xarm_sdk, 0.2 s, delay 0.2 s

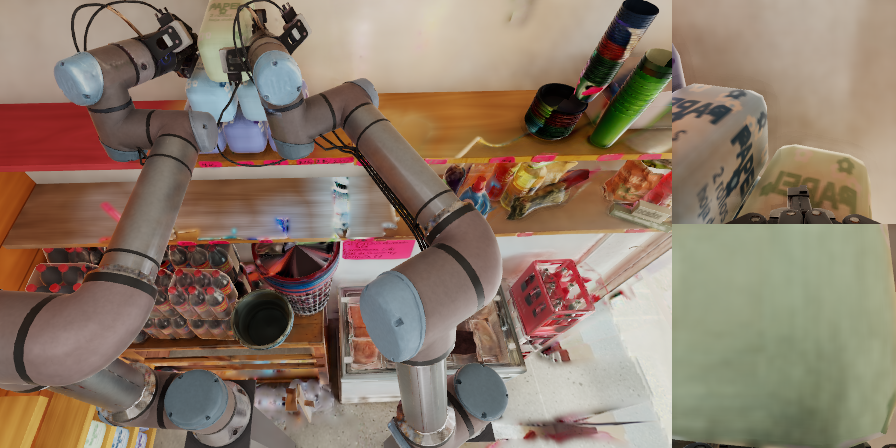R 667 158 640, 93 24 -28, 29 -1 96, 45. L 663 288 643, 87 -43 -26, 29 -1 96, 0. Camera -160 0 1096, 57 0 -82, -2 -100 -1
right.set_servo_cartesian([667.4, 157.6, 640.0, 106.2, -4.2, 103.1])
right.set_gripper_position(439)
left.set_servo_cartesian([662.5, 287.7, 642.9, 105.2, 6.7, 65.4])
left.set_gripper_position(1)

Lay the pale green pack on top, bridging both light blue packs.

right.set_servo_cartesian([652.9, 153.2, 646.7, 106.3, -4.3, 103.7])
left.set_servo_cartesian([649.1, 293.5, 651.1, 105.2, 6.9, 64.9])
left.set_gripper_position(0)
